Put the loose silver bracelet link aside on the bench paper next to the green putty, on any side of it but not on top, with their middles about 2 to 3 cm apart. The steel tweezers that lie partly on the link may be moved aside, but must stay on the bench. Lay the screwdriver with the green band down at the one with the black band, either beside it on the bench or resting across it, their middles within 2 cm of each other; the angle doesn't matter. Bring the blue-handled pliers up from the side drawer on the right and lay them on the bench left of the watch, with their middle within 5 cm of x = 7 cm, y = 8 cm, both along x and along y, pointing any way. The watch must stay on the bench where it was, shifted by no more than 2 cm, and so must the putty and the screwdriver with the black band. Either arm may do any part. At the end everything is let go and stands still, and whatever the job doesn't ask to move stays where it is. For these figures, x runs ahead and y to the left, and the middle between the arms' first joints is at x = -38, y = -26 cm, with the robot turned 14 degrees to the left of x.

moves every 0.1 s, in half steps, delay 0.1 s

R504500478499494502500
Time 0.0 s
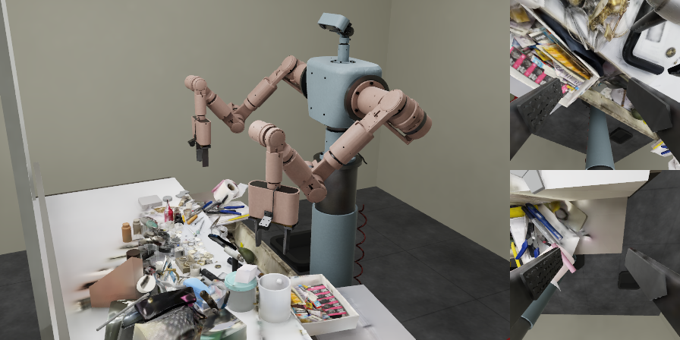C521 R438690785501600496465504593082e474657820 L506689594498600500413499549082e539657629

R511502457499488502500 L502500494
R516502425499480504491 L503500492
R519502405500474506491e495490460 L502502494
R522502391497470508490e492486457
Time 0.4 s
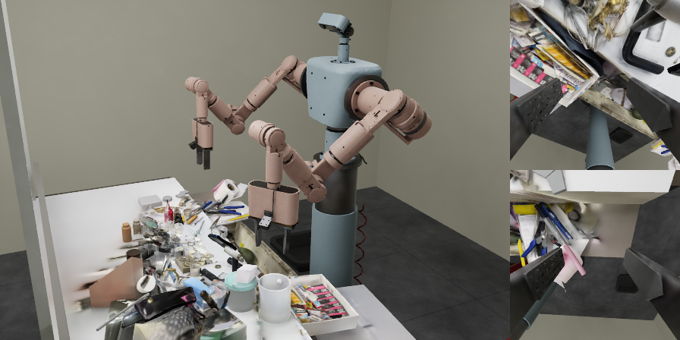C521 R439691775499600495456503590076e474657815 L506689594498600500413499549082e539657629

R524502392497470508492
R524500385497470508490
R523500387498470506492
R525500383496470505490
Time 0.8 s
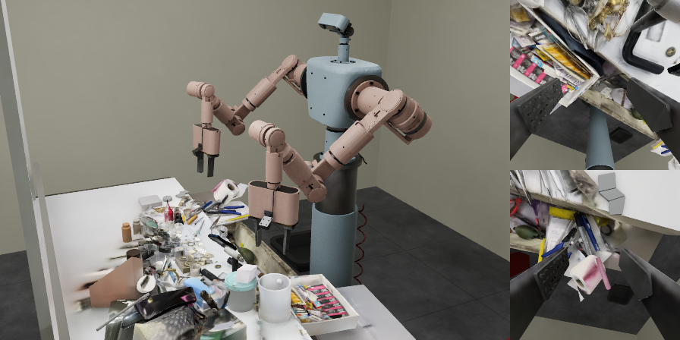C521 R444691748494600492435503576063e474654802 L506689594498600500413499549082e539657629

R523500383495470507492e503480439
R524500385495468507489e504478440
R523500387495468507492
R523500387494470504490
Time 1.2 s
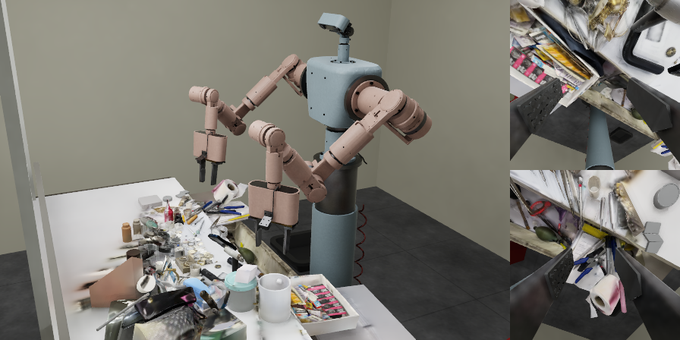C521 R448691725492599486420502560050e475650789 L506689594498600499413499549082e539657629

R525500383494470504492
R525500383494470504489
R527500384494470504492
R525500388494472504487
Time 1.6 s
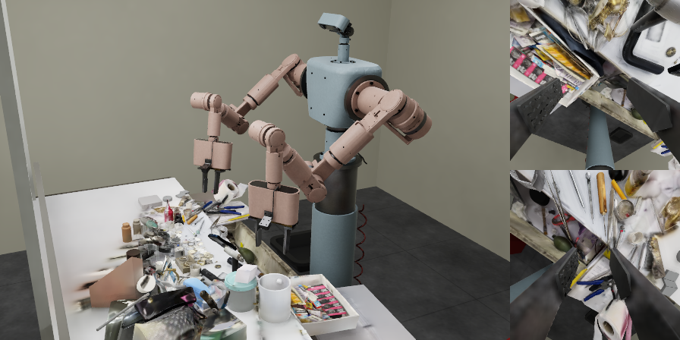C521 R453692701493598480409502541038e479644775 L506689594498600499413499549082e539657629

R524500392494472504489
R520510409495476502495
R516522431497482503500
R512528466499492502500e503490491
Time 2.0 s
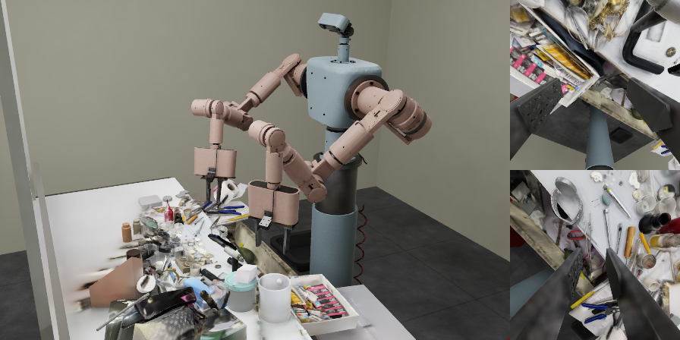C521 R456694681494597475403501524028e482639766 L506689594498600499413499549082e539657629

R506532494e495500507
R499524504
R499516504
R501510503
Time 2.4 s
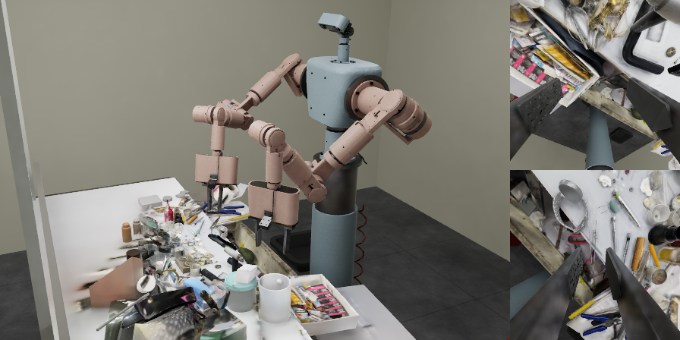C521 R457697679494596474403500523028e482638765 L506689594498600499413499549082e539657629

R501506503
hold
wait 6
R503514492500498500500
R505528485500494500500
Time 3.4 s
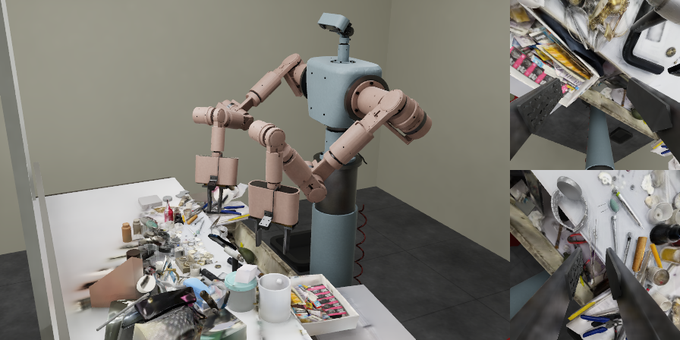C521 R457699679494597475403500523028e483638765 L506689594498600499413499549082e539657629

R504540489
R504546495
R502536501
R502524501e495502507
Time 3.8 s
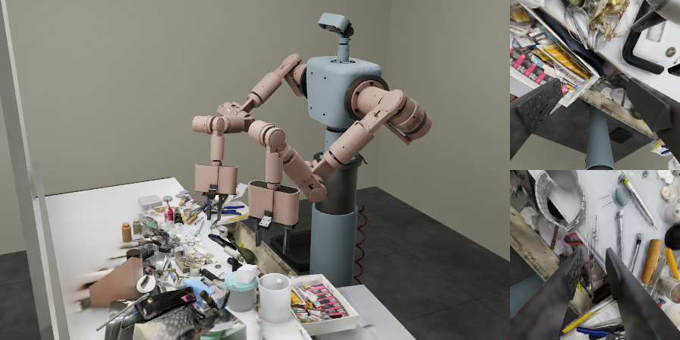C521 R457707678495597475402500521028e484640764 L506689594498600499413499549082e539657629

R500516500e491496507
R499510502
R497504501500502500472
R500502500500502500472
